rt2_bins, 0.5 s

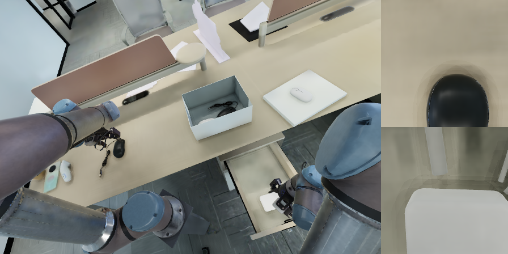R 291 -72 78, -22 23 -95, -73 -68 0, 68. L 144 729 326, 0 -1 -100, -69 72 0, 82. Camera 88 -1 1012, 35 45 -82, 49 -84 -25

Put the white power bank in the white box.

0 128 128 132 128 128 128 174 128 128 128 128 128 128 17
